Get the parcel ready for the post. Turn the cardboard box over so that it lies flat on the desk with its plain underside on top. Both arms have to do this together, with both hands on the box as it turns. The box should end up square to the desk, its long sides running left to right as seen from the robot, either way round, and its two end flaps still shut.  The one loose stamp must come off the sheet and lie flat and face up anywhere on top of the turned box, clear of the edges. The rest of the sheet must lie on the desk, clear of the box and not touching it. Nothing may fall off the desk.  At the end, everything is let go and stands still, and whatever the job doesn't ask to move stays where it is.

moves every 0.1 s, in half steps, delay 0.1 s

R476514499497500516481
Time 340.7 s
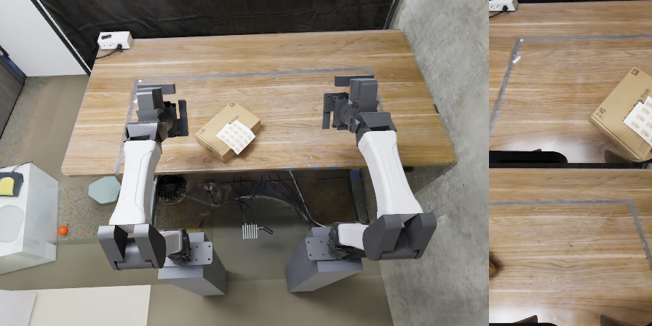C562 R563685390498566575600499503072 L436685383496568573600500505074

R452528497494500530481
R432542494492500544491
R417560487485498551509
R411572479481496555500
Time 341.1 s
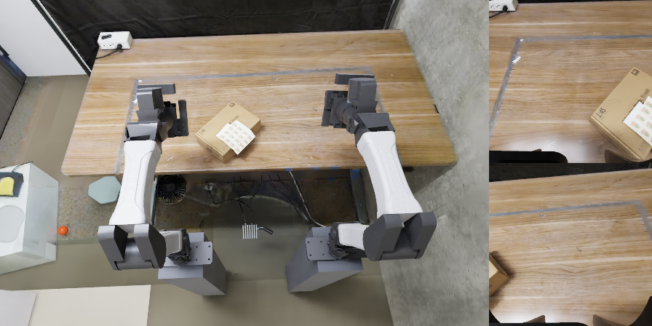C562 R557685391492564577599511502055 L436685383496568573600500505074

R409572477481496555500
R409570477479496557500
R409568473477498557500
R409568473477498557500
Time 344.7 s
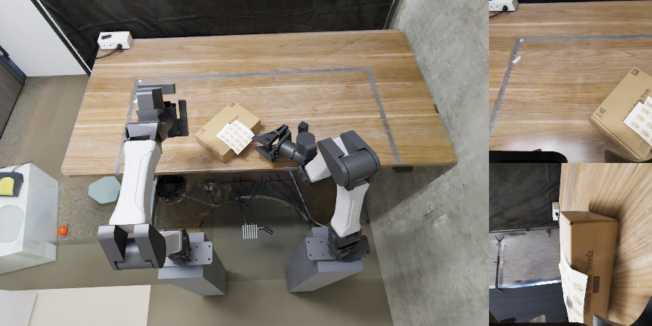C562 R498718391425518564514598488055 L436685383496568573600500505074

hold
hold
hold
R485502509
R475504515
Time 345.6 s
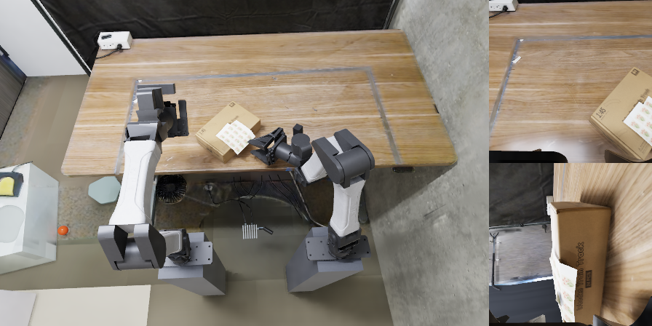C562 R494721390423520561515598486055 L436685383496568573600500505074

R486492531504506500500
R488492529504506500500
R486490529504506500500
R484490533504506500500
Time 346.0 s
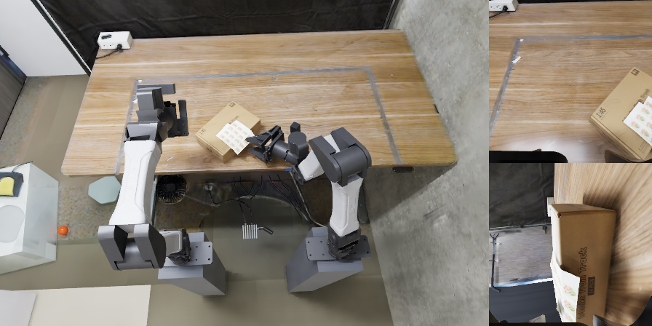C562 R492722392424520561515598486055 L436685383496568573600500505074

R484490533506506502500
R488490529504504502500
R495488526504504502500
R497484524506504502500
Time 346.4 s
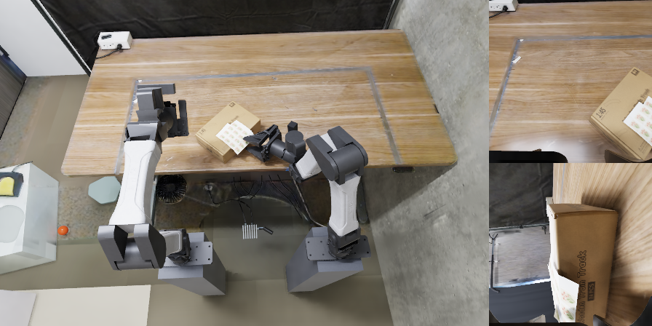C562 R491723394424521561515598486055 L436685383496568573600500505074

R497484522506506500500
R497486522506506500500
R497486522506506500500
R497488518
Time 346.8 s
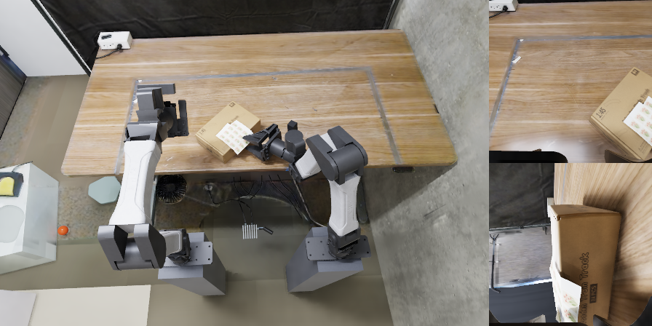C562 R490722395424520562514598486055 L436685383496568573600500505074

R499494510
hold
hold
hold
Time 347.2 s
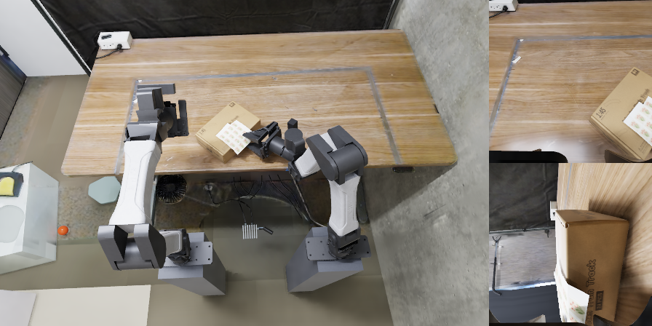C562 R490721397425519563514598487055 L436685383496568573600500505074

hold
R500496500500498500460
R500492500500498500460
R500488500502498500460
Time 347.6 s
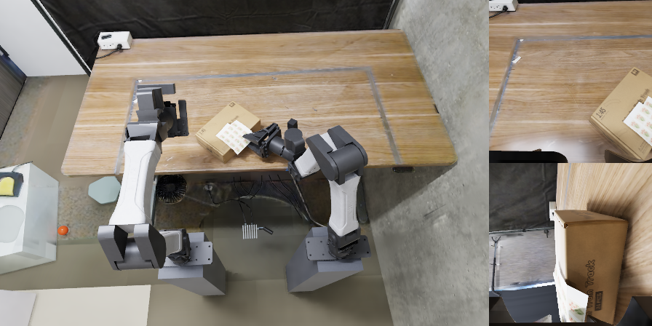C562 R490721397425520563514598487030 L436685383496568573600500505074

R500482500502500502481
R500476500
R500474500
R500470500
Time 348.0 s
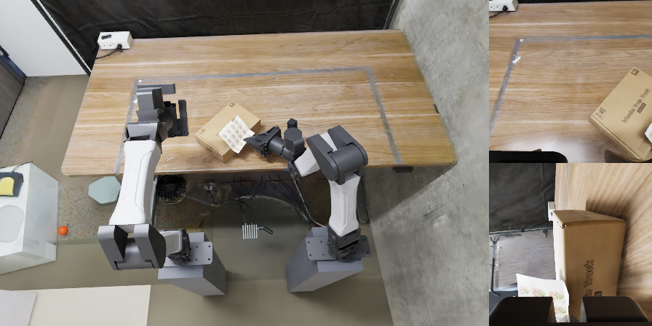C562 R490722397425520563515598486002 L436685383496568573600500505074

R500468500
R500464500506500502498
R500460502506500502498
R500448502508500502499
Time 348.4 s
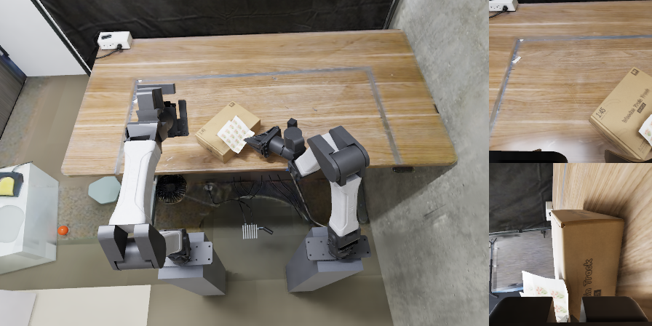C562 R490721397425522563516597484001 L436685383496568573600500505074

R500434502510500505499
R506412496510500505499
R512396493510500505499
R521382485512500505499
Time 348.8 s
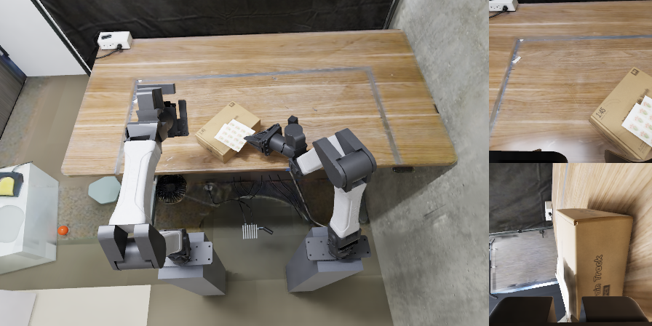C562 R491716396426524562516597482001 L436685383496568573600500505074

R527376481514500507499
R521408485512498505499
R517444491510498505499
R510476497506498502499
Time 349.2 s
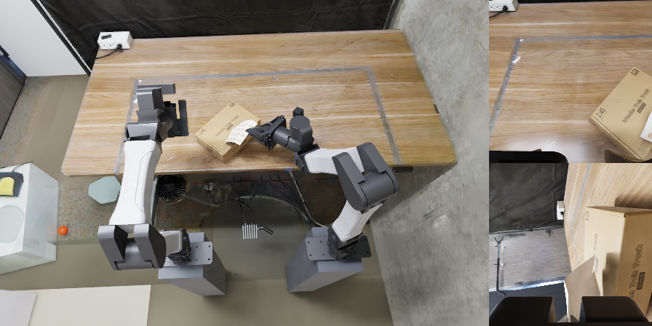C562 R492702394425521563515598485001 L436685383496568573600500505074

R508486496
R508484496
R508486496
R508486496
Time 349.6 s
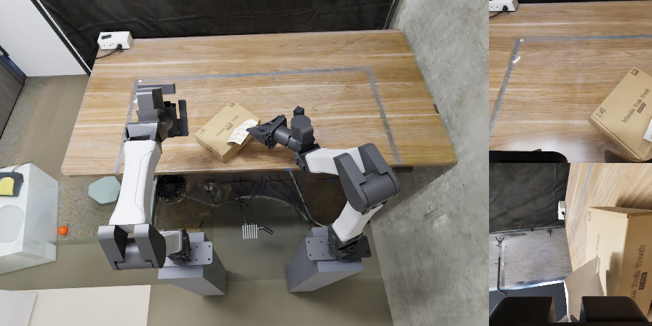C562 R493701394425520563515598486001 L436685383496568573600500505074

R504488496
R502492496
R502498496
hold
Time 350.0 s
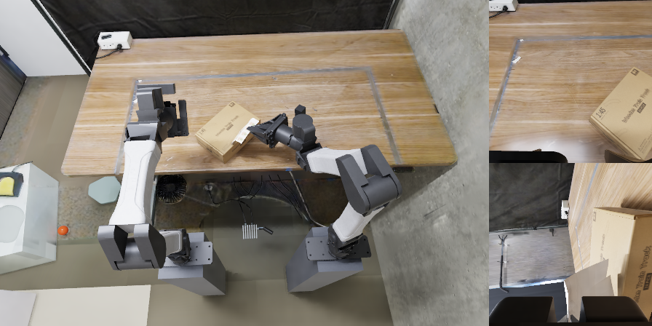C562 R493699393425519563514598488001 L436685383496568573600500505074

R502504498
R500506498
R500506498
R500506498
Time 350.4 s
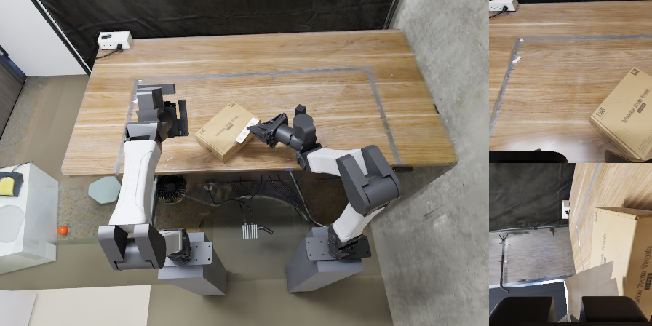C562 R493698393425518563514598488001 L436685383496568573600500505074

R500506498
R500506498
R500506498
hold
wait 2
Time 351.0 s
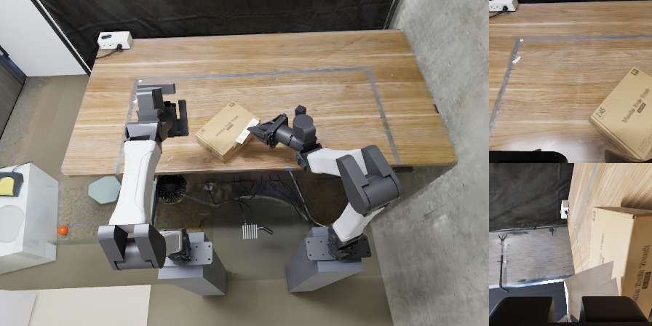C562 R494699393425519563514598487001 L436685383496568573600500505074

hold
R529502514500512500499
R557504525502524502499
R570502534502530502499
R578500540502534502499
R580498540502536504499
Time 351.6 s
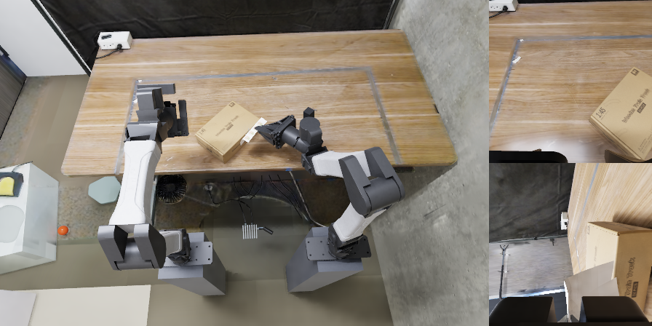C562 R501701396431518570513598487001 L436685383496568573600500505074

R576496538502534504499
R578502540500536504499
R580504544502540504499
R570504540502536504499
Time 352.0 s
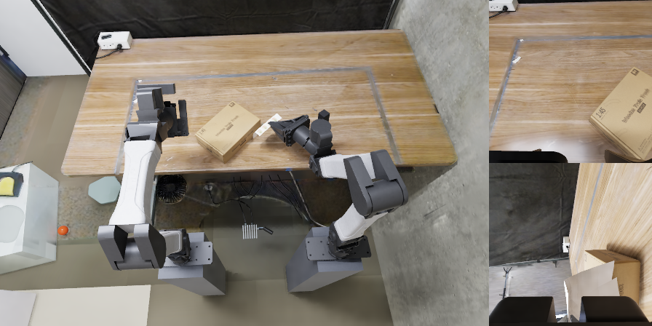C562 R513701401444516581510599487001 L436685383496568573600500505074

R568516546500538504499
R569528552500542504499
R556534545496536504499
R560552547490540503499
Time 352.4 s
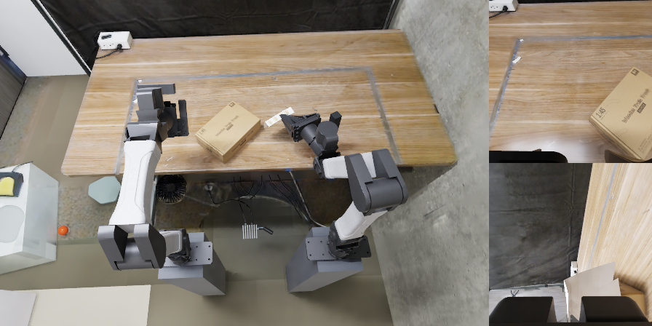C562 R523700408459510591507599492001 L436685383496568573600500505074

R565550552492544504499
R556542543494536504499
R562546543494540504499
R566546546496542504499
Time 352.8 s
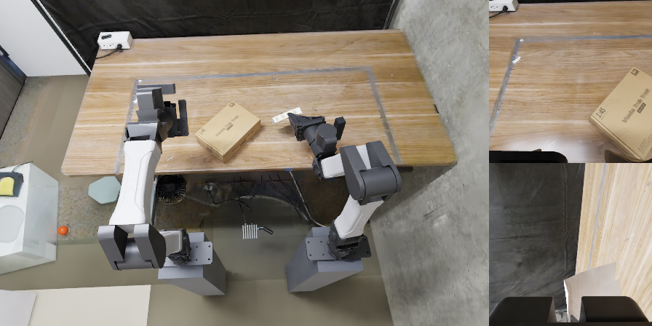C562 R531705414476511596505599490001 L436685383496568573600500505074

R557566521492542504499
R546576495486540503499
R532582466478530501499
R519588451470520500499
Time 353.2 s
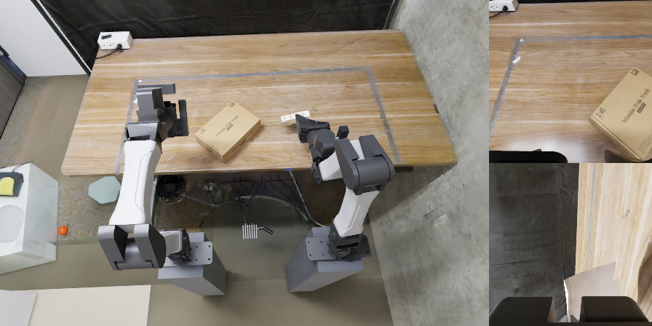C562 R539712415494513599503599487001 L436685383496568573600500505074

R512566463476514503499
R508556464474510503499
R504542466474506505499
R500530470478504505499
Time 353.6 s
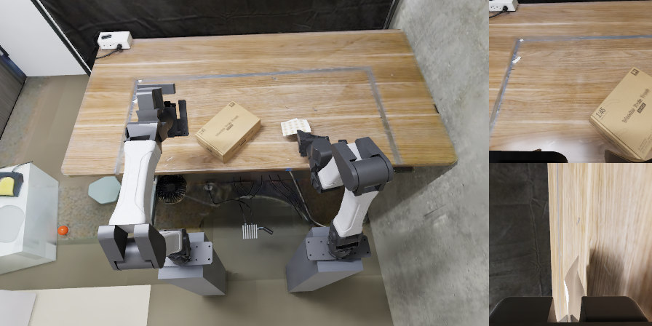C562 R541725407501530595503595470001 L436685383496568573600500505074

R497518478484502505499
R497516482486502505499
R497518482486502505499
R495514486488502505499
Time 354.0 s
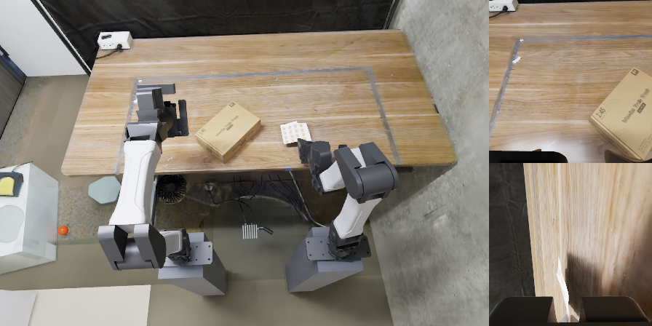C562 R542731402502542591502591458001 L436685383496568573600500505074

R494506492494502504499
R492504496496500504499
R494508494494500504499
R494512492492500504499
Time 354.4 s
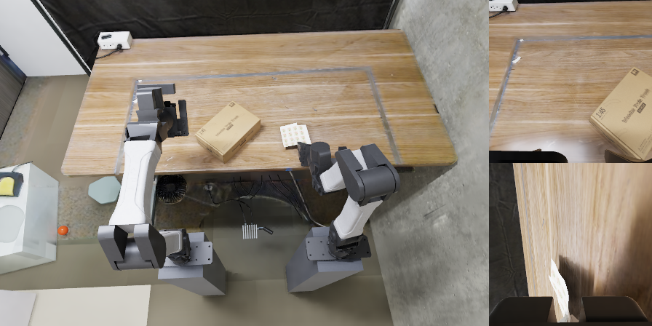C562 R542733400502546589502589454001 L436685383496568573600500505074

R494512492492500504499
R494508494492500504499
R494504498496500504499
R492498502
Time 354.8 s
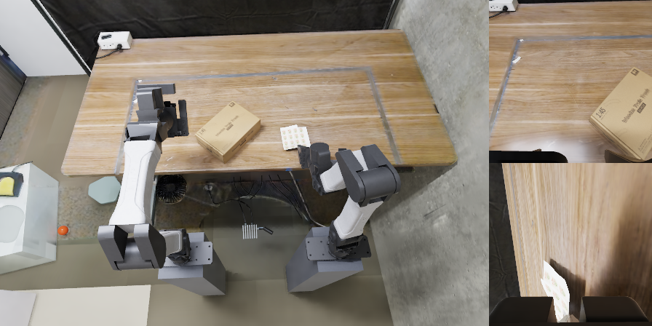C562 R542736399502551586502586449001 L436685383496568573600500505074

R492496502
R492496502
R492496502
R492496502
R492496502
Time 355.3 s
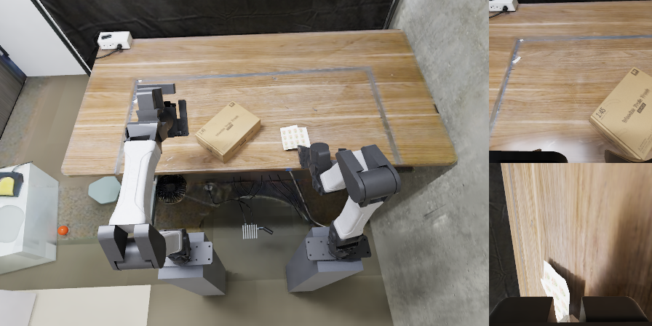C562 R542736399502551586502586449001 L436685383496568573600500505074

R496498504
R498498504
R498498504
hold
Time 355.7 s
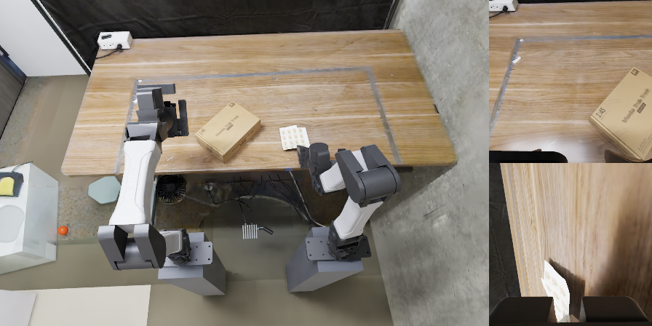C562 R542736399502551586501586449001 L436685383496568573600500505074

R500498504
hold
hold
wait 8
R500502500498500500519 L500500500500500500460
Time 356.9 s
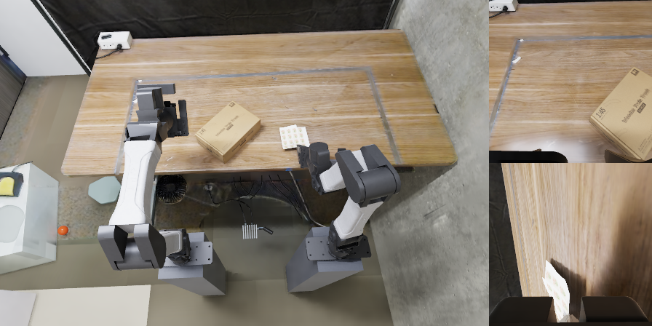C562 R542735399502551586500586449001 L436685383496568573600500505074

R500502498498500500519 L500500500500500500460
R500500500500500500516 L500500500500500500460
L500500500500500500463
L500500500500500500484
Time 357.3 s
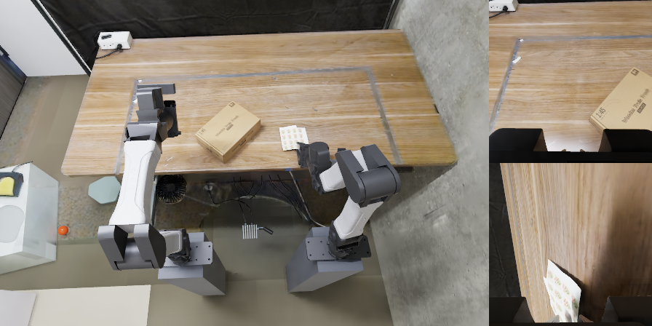C562 R542735399502551586500586449021 L436685383496568573600500505008

hold
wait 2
R501498484
R500498470
R499488452500498500500
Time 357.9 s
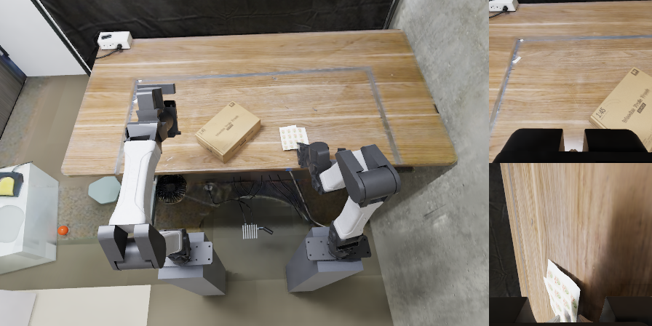C562 R541735399502551586500586449020 L436685383496568573600501505000

R497480442500496500500
R494466456500484502500
R491456475500472502500
R483450489502458502500
